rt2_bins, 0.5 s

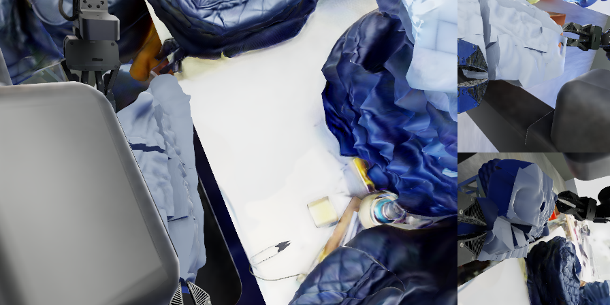R 70 -113 220, 6 95 -29, 97 -13 -22, 10. L 27 181 285, -39 -78 -50, -90 21 38, 9. Camera 179 -51 1001, 7 16 -98, 92 -38 0

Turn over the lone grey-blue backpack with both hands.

0 128 128 128 128 128 128 255 128 128 129 127 128 127 255
